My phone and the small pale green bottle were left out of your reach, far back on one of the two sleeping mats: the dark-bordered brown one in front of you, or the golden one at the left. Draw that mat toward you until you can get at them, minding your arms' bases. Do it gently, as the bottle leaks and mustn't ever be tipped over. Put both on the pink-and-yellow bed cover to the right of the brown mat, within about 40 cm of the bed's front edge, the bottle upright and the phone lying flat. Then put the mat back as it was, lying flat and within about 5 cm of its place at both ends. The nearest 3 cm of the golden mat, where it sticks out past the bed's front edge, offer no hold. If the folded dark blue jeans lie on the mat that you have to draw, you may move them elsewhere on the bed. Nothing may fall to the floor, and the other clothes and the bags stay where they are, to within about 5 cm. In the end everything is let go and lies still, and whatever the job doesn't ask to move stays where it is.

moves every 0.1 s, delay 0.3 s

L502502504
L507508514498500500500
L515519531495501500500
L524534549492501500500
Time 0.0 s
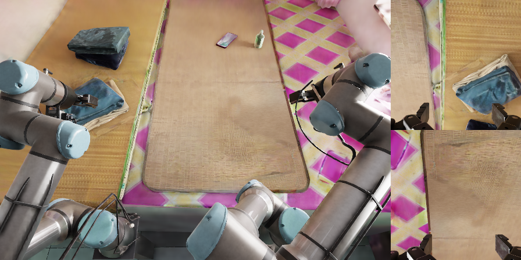C557 R594658380496589546400498496088 L400658378498589546400498500087

L534550567488501499500
L542569582486501499500
L548589591483501499500
L538575572487501499500
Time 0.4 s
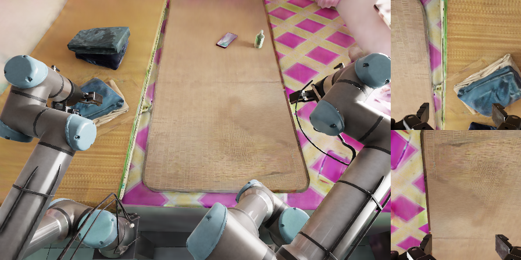C557 R594658380496589546400498496088 L403662384498590543400498500087

L540590573485501499500
L541605571484501499500
L533587556487501500500
L535604556486501500500
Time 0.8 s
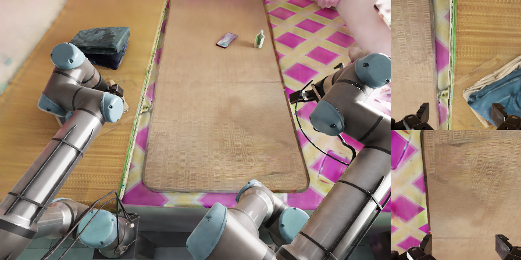C557 R594658380496589546400498496088 L413680404499595531400498501087

L535617551485500500500
L527595539489500500500
L527606535488500500500
L525609529488500500500
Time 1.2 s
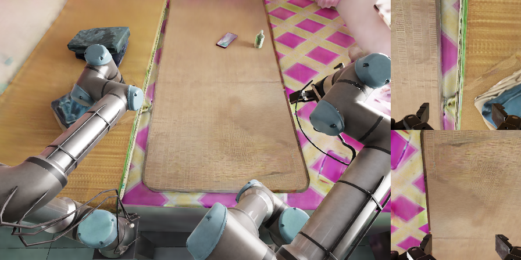C557 R594658380496589546400498496088 L421702419499598520400499502087

L523612524488500499500
L520604519488500499500
L515582512491500499500
L510555507494500500500
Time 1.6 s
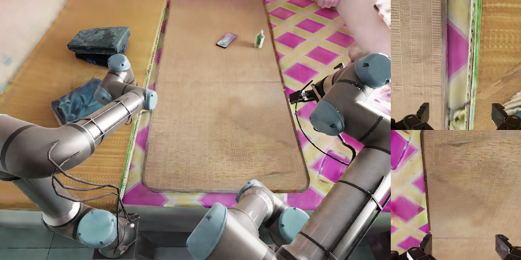C557 R594658380496589546400498496088 L428728428499600509400499502087

L506532504497500500500
L504517502
L502508501
L502504501
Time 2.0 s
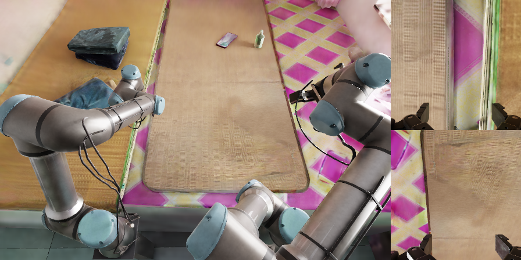C557 R594658380496589546400498496088 L431748431500600501400500502087

L501502501
hold
hold
hold
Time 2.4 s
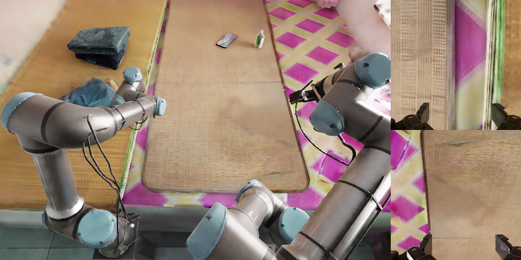C557 R594658380496589546400498496088 L432752432500600500400500502087

hold
hold
L501499500500500500487
L502500500500500500487
L503501499500500500487
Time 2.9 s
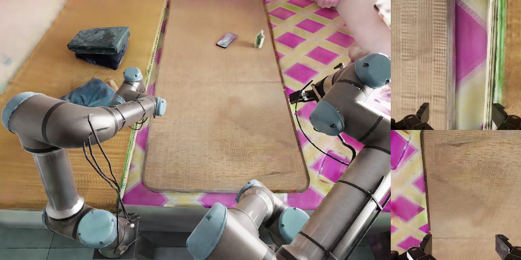C557 R594658380496589546400498496088 L432752432500600500400500502087

L503501499
L503502499500500500478
L503502500500500500486
L503502499499500500486
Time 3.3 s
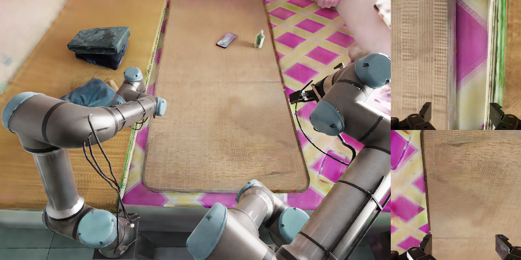C557 R594658380496589546400498496088 L432752432500600500400500502078

L503503499499500500471
L503503499499500500477
L503502500500500500485
L503502500500500500485
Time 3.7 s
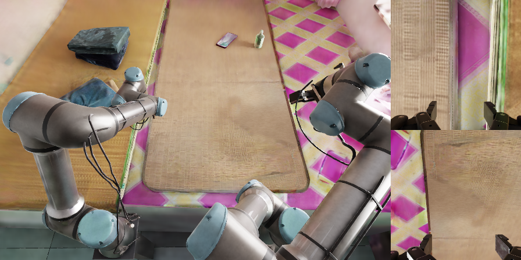C557 R594658380496589546400498496088 L433752432500600500400500502069

L503502500500500500481
L503503500500500500490
L502503499500500500490
L502503499500500500486
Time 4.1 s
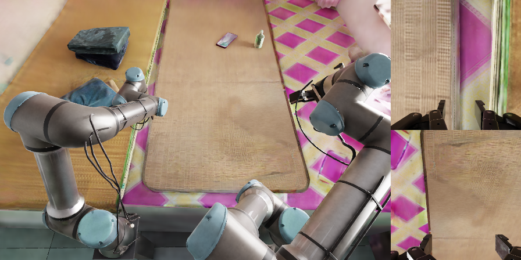C557 R594658380496589546400498496088 L434753432500600500400500502045

L502504499500500500490
L501504499
L501504499500499500494
L500504499
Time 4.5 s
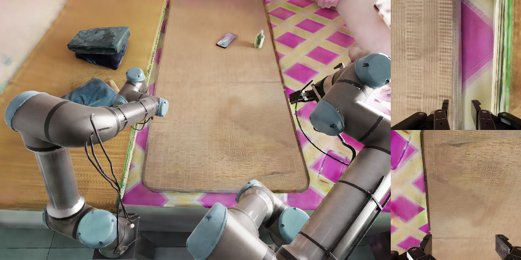C557 R594658380496589546400498496088 L435753432500600500400500503035

L500504499
L500504499
L500504499
L500505499
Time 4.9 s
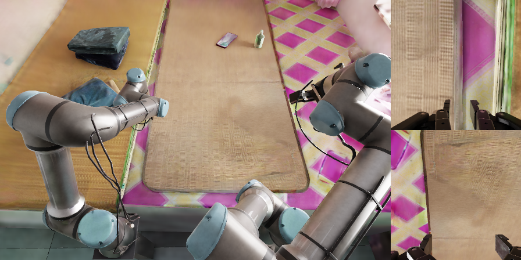C557 R594658380496589546400498496088 L435754432500600500400500502031

L499505499
L499505499
L499505499
L499505499
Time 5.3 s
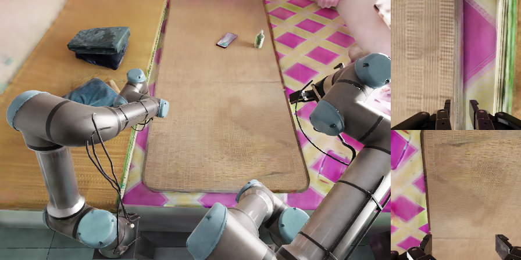C557 R594658380496589546400498496088 L435755432500600500400500502030

L499505499
L499505498
L499505498
L499505498
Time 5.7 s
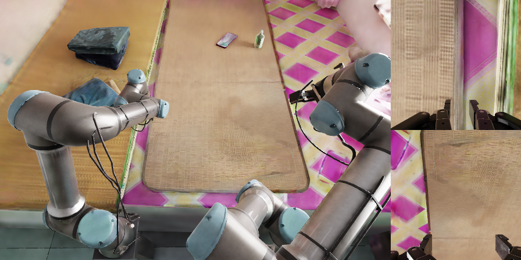C557 R594658380496589546400498496088 L435755432500600500400500502030

L499505499
L499505499
L499504499
L499504499
